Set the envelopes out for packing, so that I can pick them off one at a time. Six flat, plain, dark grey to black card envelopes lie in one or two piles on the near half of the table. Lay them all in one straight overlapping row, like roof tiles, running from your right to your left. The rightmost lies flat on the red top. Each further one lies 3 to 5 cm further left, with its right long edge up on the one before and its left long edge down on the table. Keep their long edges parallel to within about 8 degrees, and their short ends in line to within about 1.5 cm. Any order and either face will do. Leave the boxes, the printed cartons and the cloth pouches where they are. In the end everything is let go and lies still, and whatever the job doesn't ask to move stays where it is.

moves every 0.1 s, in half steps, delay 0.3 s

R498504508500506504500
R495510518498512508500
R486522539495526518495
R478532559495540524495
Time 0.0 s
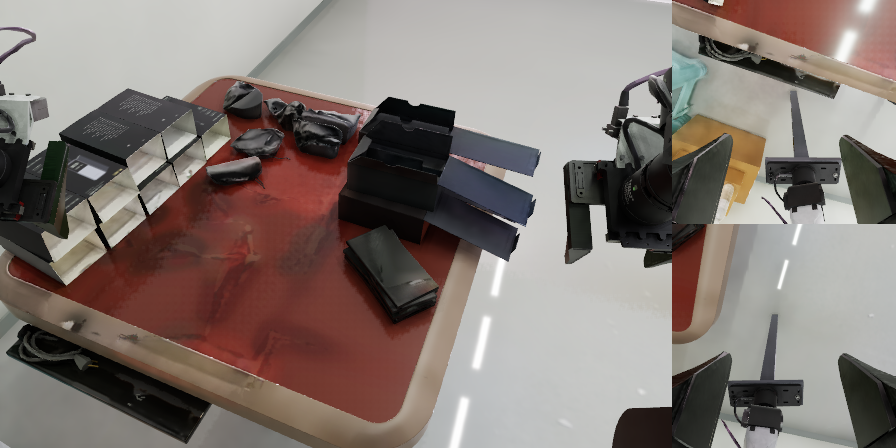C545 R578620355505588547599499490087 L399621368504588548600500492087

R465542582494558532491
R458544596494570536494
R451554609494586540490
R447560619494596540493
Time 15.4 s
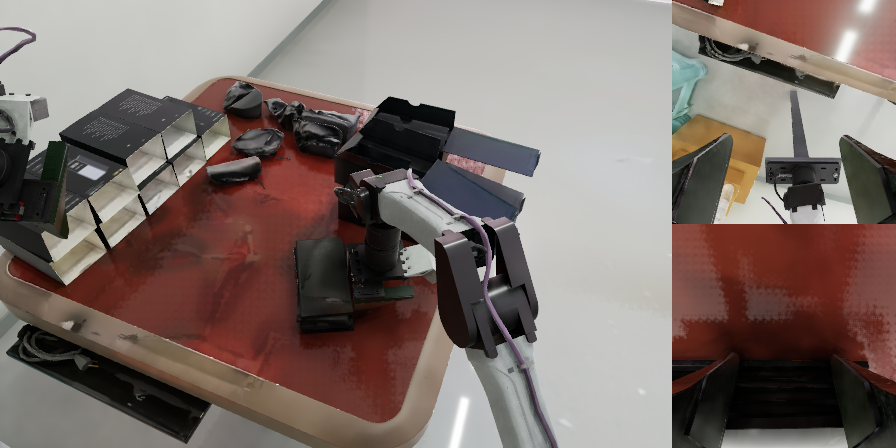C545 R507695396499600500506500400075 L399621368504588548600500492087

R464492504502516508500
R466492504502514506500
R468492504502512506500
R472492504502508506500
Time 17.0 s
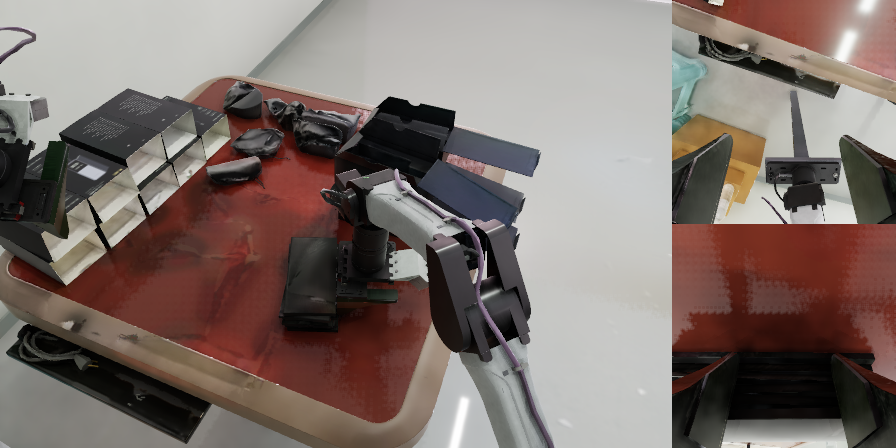C545 R502693396498600501493501400075 L399621368504588548600500492087

R498504502
R500504502
R502504500
R502504498
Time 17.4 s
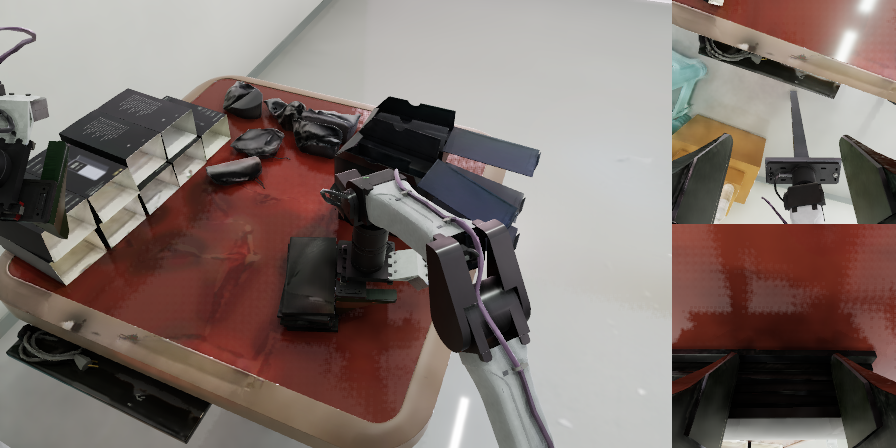C545 R501693396497600501493501400075 L399621368504588548600500492087

R502504498
R502504498
R518478505502498502500 L505500508500504500500
R531452512504496504500 L509502515502508500500
R533406512508496504500 L524504534502516500500
R533360512514496505500 L537506552504526500500
R548320505520490505500 L557508578508536498500
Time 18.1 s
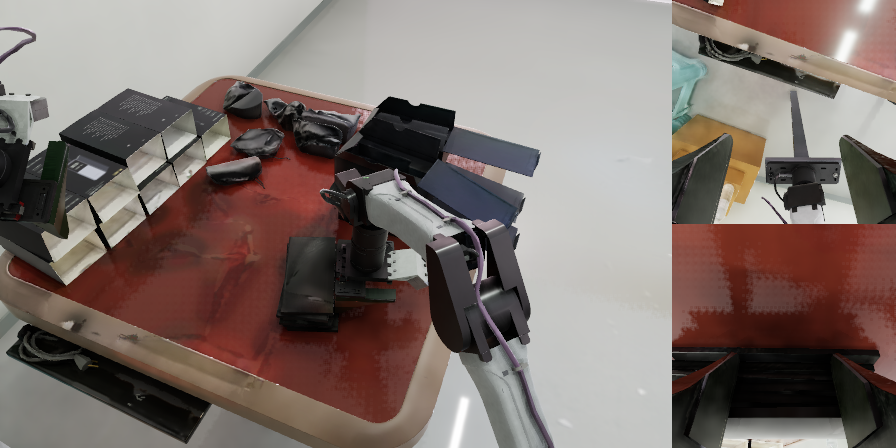C545 R501693397496600502494502400075 L399621368504588548600500492087

R565300490524480503500 L570504592514544497500
R596316476522466499500 L594504602518554495500
R618342469522454493500 L610506609520560495500
R641366457521440487500 L631512610520566493500
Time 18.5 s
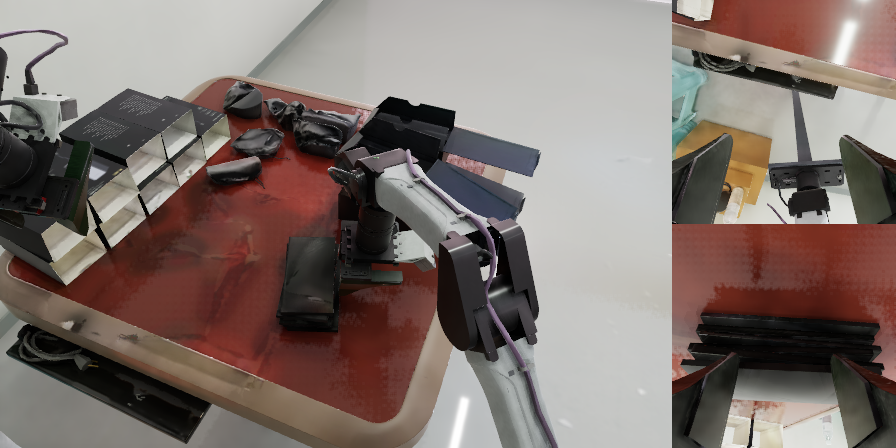C545 R503680400493599508497508400075 L405624375509589545598500481087

R652378443523430481500 L645518611522568493500
R661382422524418475500 L664524602523572491500
R666382406526412470500 L679528595525574489500
R665386394528406464500 L691532580525576487495
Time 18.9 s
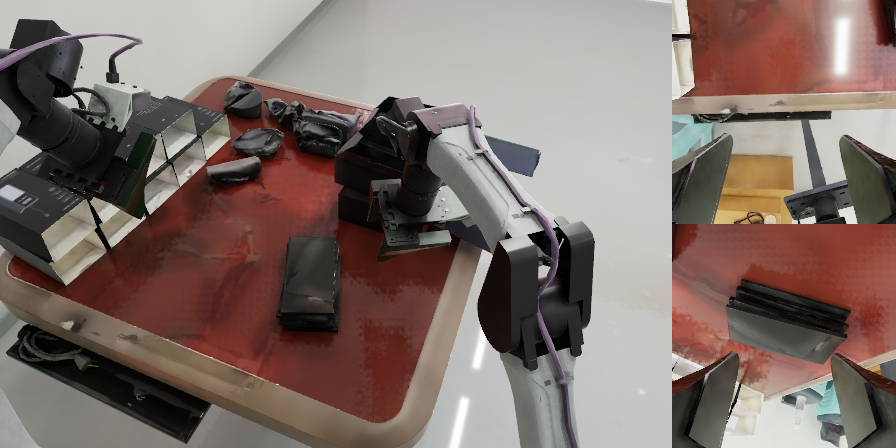C545 R518657399490598520517521404075 L422629390523587544589501454087

R661392384527404460500 L698536568525576487495
R652404375525404453500 L703540549525576486500
R642416372523406449500 L706542537525574484500
R626430371517412449500 L701546516525570484500
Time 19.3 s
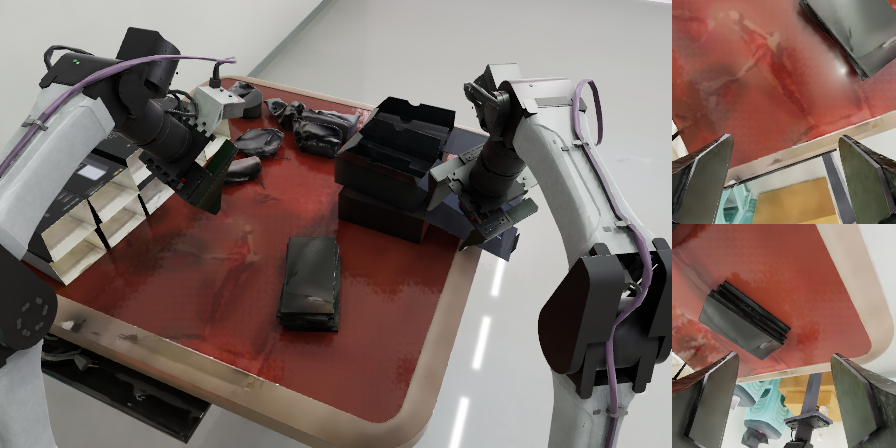C545 R543640388493595530554529421075 L449637403540583538566502425084

R612436379515418449500 L696544506523568481500
R591448393511428451500 L681542491521562481500
R576458402509436454500 L669536486521558481500
R555470423506450464500 L643532481519550483500
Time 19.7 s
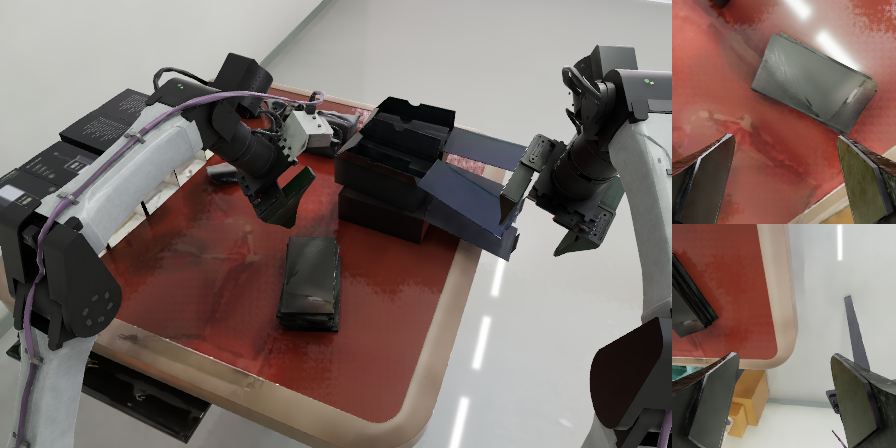C545 R565627371500592540586521453075 L480648406555579527536506407083

R542478438504462472500 L627526480517546483500
R523486459501476482500 L593522484513536487500
R514490471501486488500 L569522488509528489500
R509492477500492494500 L526554494498516502500
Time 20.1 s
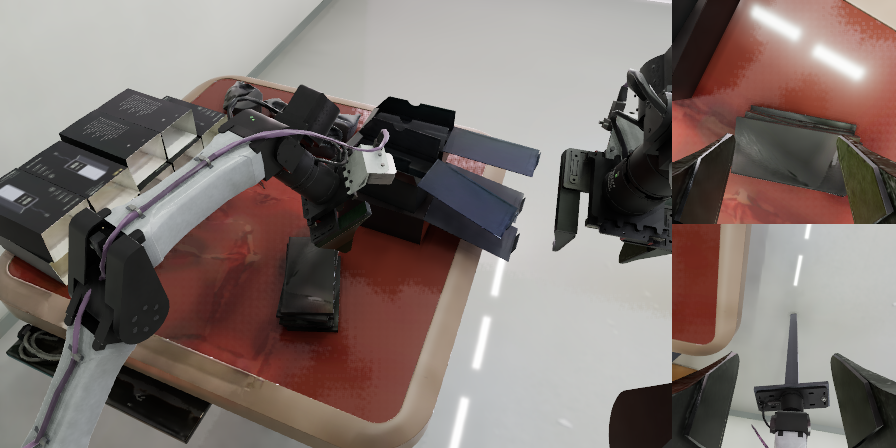C545 R575621359505589545598505479075 L504656402564575515510512401083

R507492478502496496500 L496588500489510513500
R507492478 L480618497483506521500
R507492480 L471638490478504525500
R505490482 L473620486479504523500
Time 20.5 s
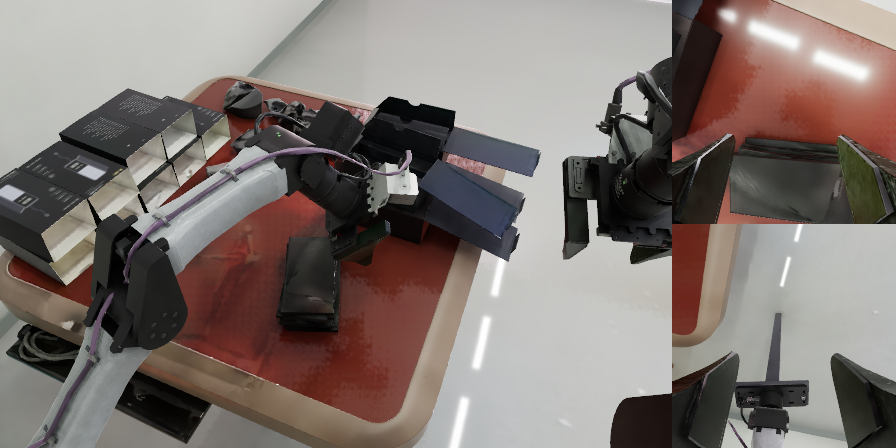C545 R577620357505589545599500488075 L511662400566574510500514401083

R503492488 L475606486481502519500
R500498494 L480582493485502515500
L482564493489502511500
L484542495491502509500
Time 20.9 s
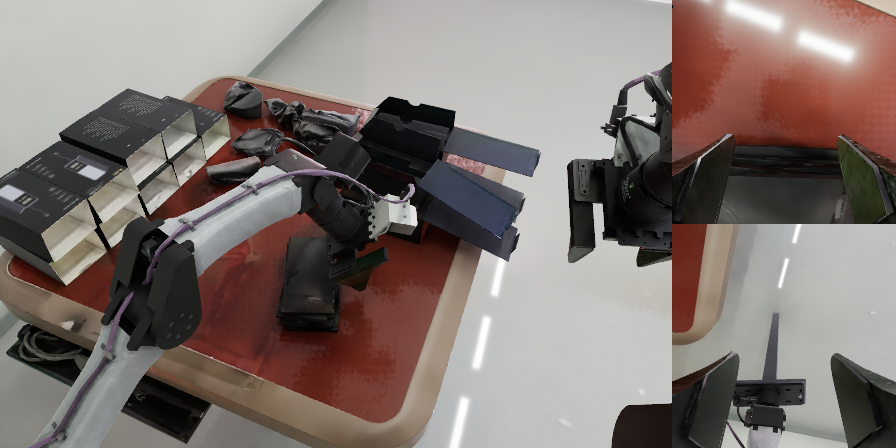C545 R578619355506588546599499488075 L510679399559580502497505400083

L486528497494500508500
L486526497494500506500
L486522497496500506500
L488520497496502506500
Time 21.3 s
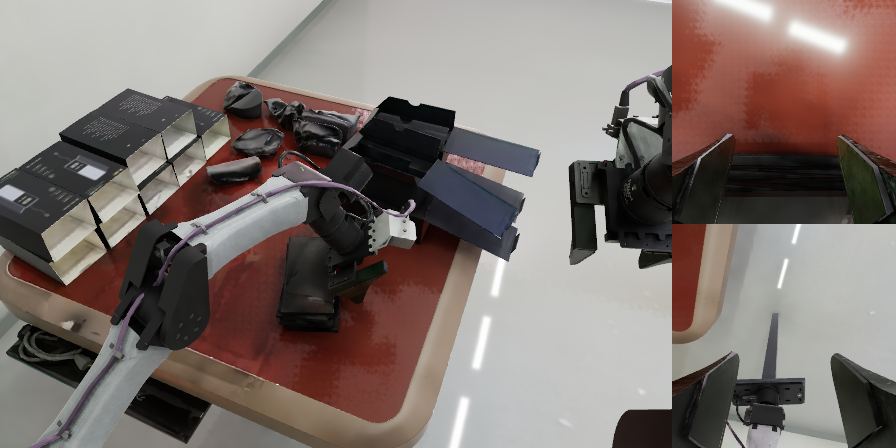C545 R578619355506588546599499488075 L509685398556583499497501400083

L488520497496500506500
L488518497496500504500
L490514499
L492508500
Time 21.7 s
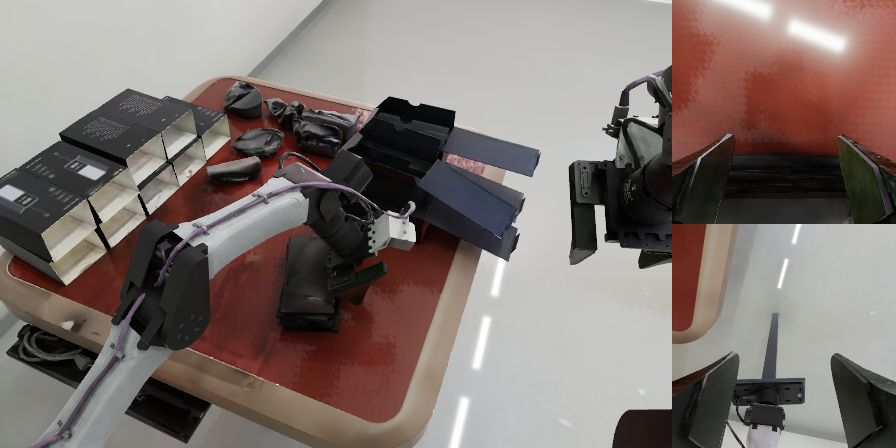C545 R578619355506588546599499488075 L509686398556583499496501400083

L494506496
L498504496
L500502496
hold
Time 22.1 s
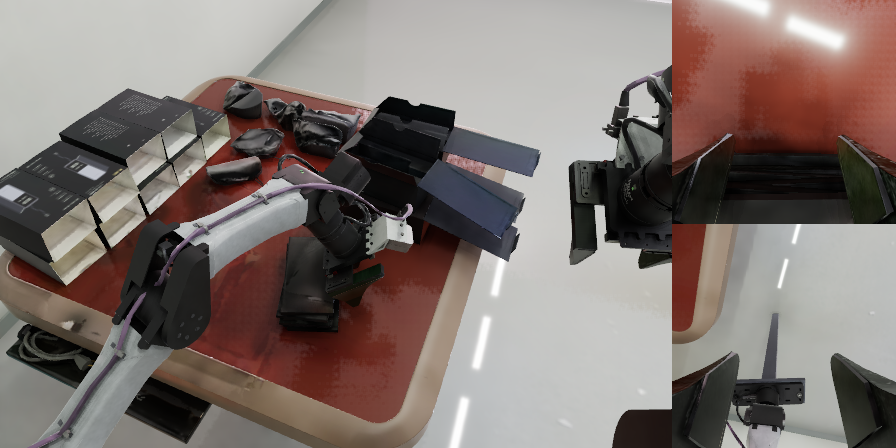C545 R578619355506588546599499488075 L507688398555584498497500400083

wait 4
L500502498500502502500
L498504498
L494508500500500504500
L492512502500500506500
L492514502500500506500
L490516503500500508500
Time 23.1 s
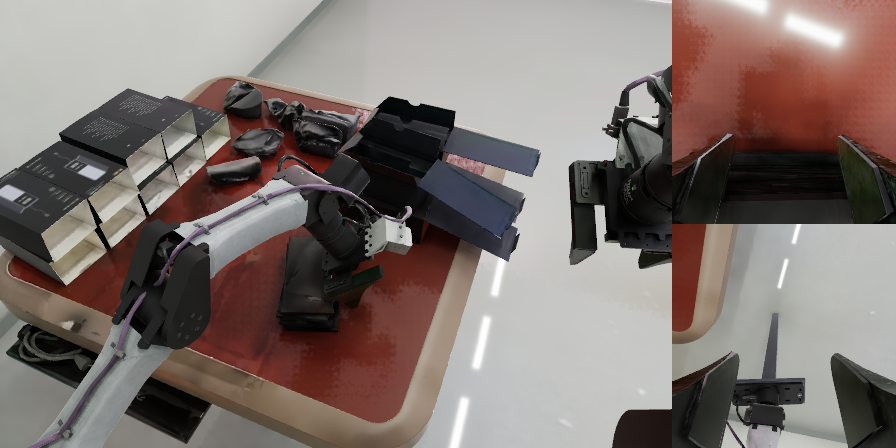C545 R578619355506588546599499488075 L507689398554584497496499400083

L492512505502500508500
L494506506
L498496508
L499492510
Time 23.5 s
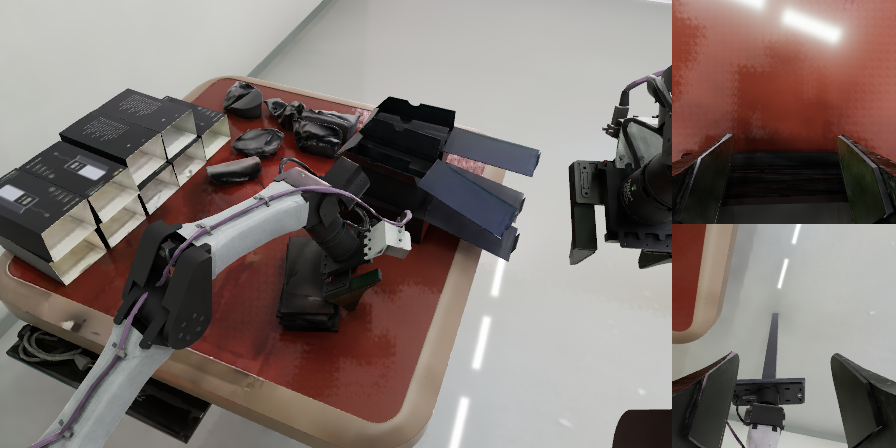C545 R578619355506588546599499488075 L506691397552585496496498400083

L502492508
L502492508
L502492508
L502494506
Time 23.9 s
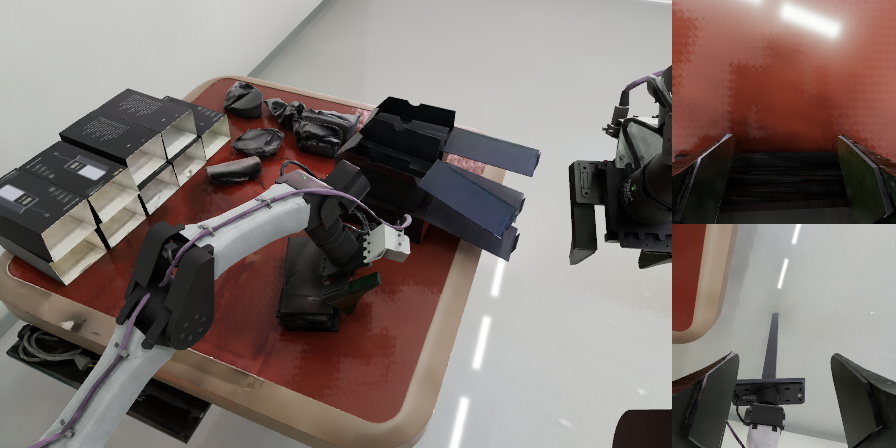C545 R578619355506588546599499488075 L505692397550586496496497400083

hold
hold
hold
hold
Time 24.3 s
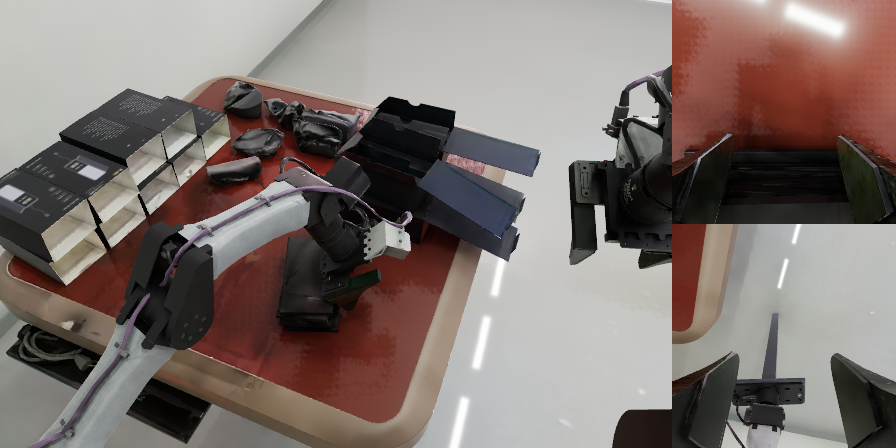C545 R578619355506588546599499488075 L505691398550586497496499400083

hold
hold
hold
hold
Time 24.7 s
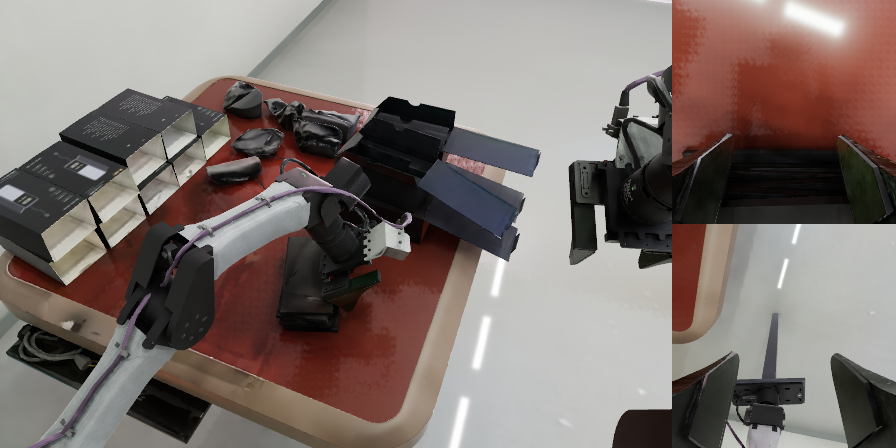C545 R578619355506588546599499488075 L505691398550587497496499400083

L498500500
L494500500500500502500
L490502501
L484504501500500506500
L478506501500498508500
L470506500499498512500
L466506502499498512500
L462506502499498514500
L460504502499498516500
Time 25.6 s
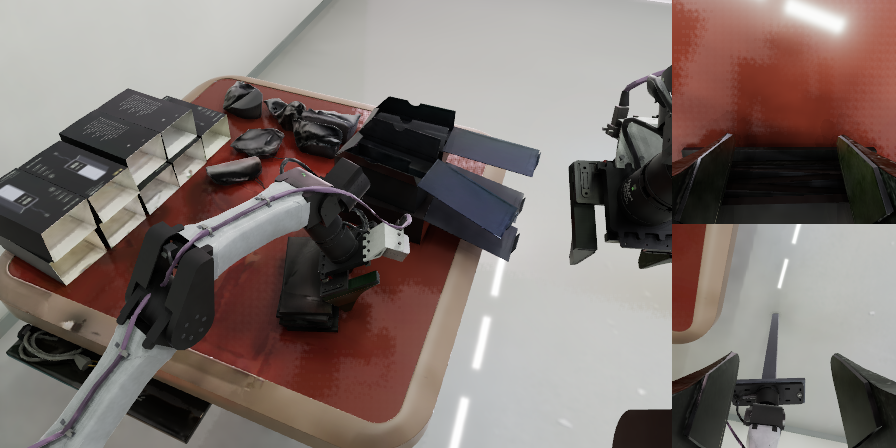C545 R578619355506588546599499488075 L504692398548587497496499400083

L460502500499498516500
L460500500499498516500
L466504500499498514500
L464504502499498514500
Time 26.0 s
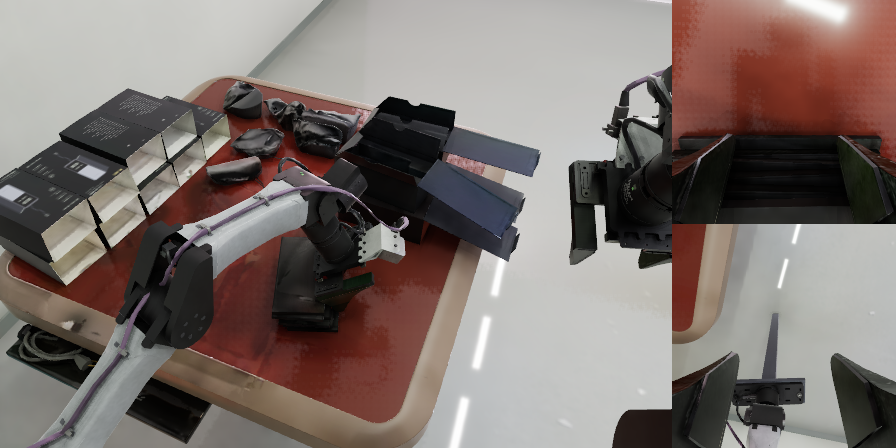C545 R578619355506588546599499488075 L501692399544590498496500400083

L462504502499498514500
L464504502497498512500
L464504502497496512500
L466504500497496512500
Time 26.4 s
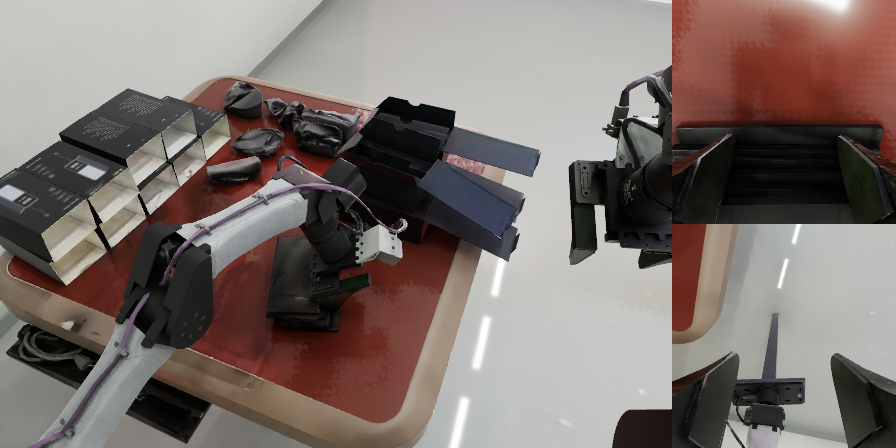C545 R578619355506588546599499488075 L498692399541591498495500400083

L468504500499496512500
L472502498499498512500
L474502498497498510500
L476502497498498508500
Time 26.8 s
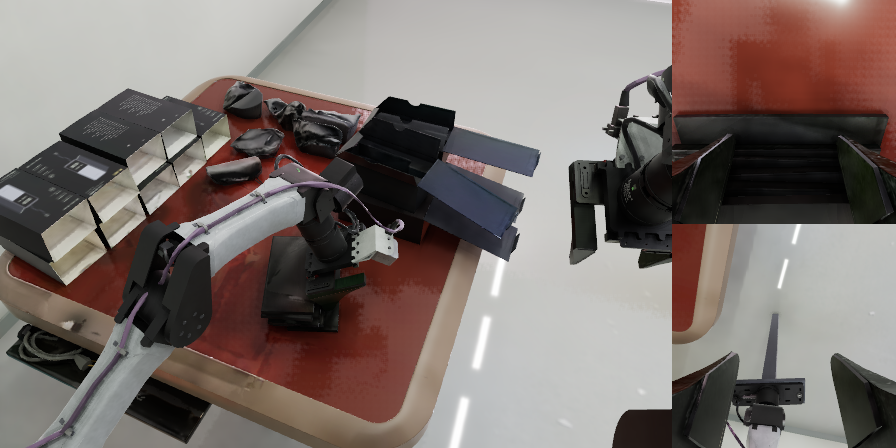C545 R578619355506588546599499488075 L496692399538592498495500400083

L478502499498498508500
L480504499498498506500
L482504497498498506500
L486504497
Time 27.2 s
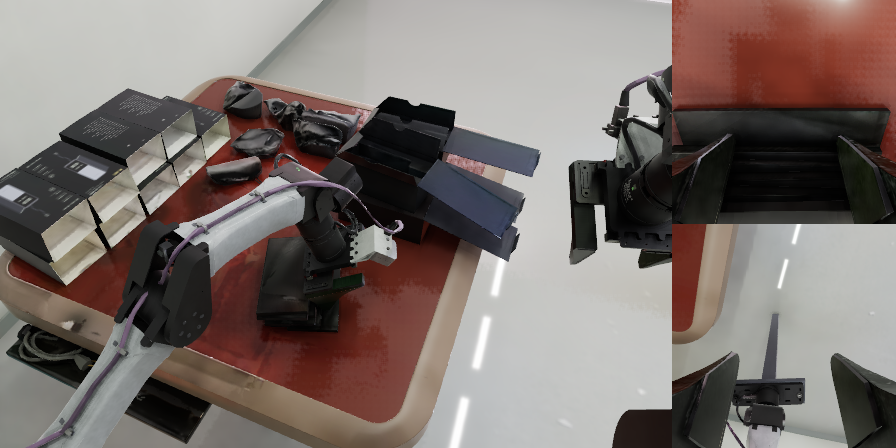C545 R578619355506588546599499488075 L495692399536593498495500400083

L488504497
L492504496
L496502496
L498502496
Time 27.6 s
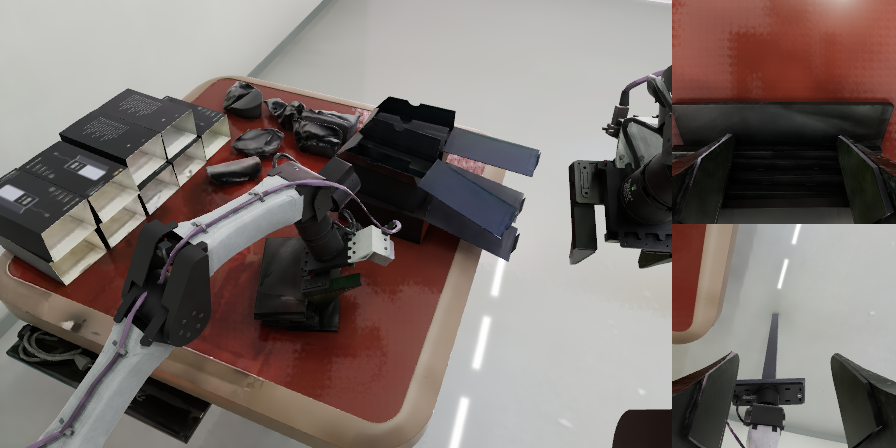C545 R578619355506588546599499488075 L493692399535594498496500400083

L498502496
hold
hold
L504496500
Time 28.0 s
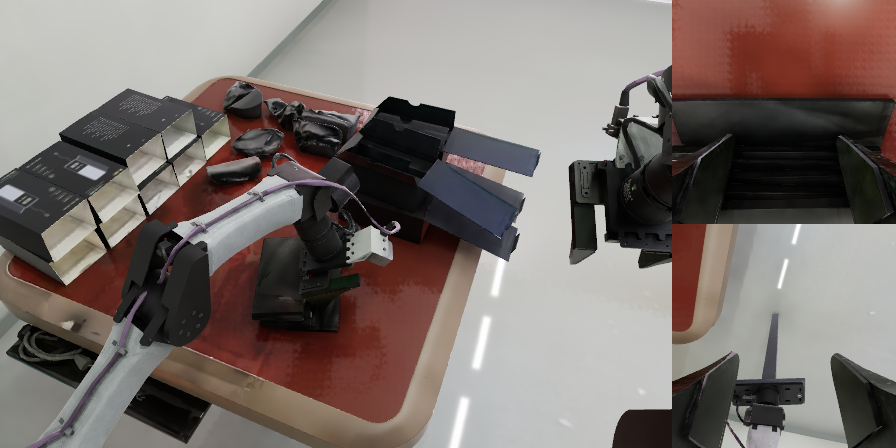C545 R578619355506588546599499488075 L493693399534594498496499400083

L502496500
L502496500
L502496500
L502496500
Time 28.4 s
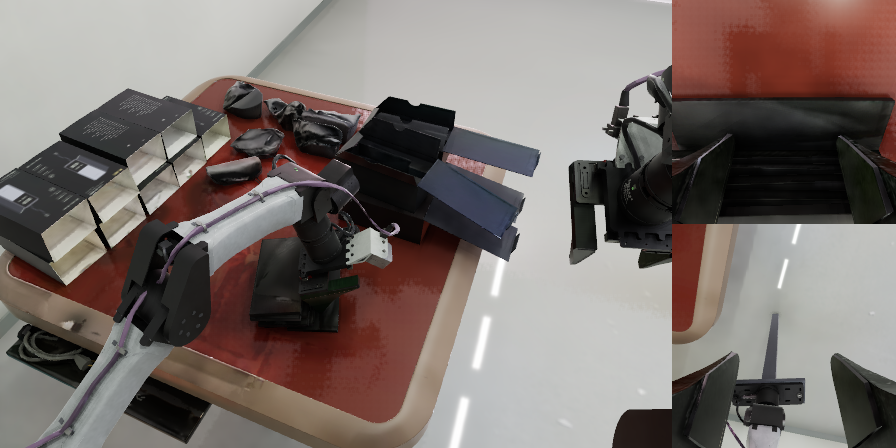C545 R578619355506588546599499488075 L492693399533594497496499400083

L516468505506498492500
L529440510511498489500
L531402512515500487500
L533366514517500483500
L527362510517498483500
L514388495509498485500
L516428493502502474500
L528432504505506456500
L531416510512510441500
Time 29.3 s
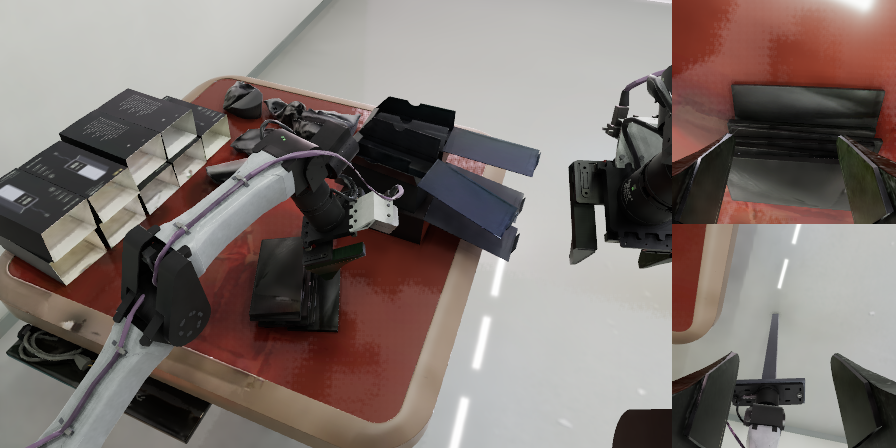C545 R578619355506588546599499488075 L496673403542590509497511401083

L542382531529510426500
L536418534528508444500
L524476530516506469500
L515538519503506490500
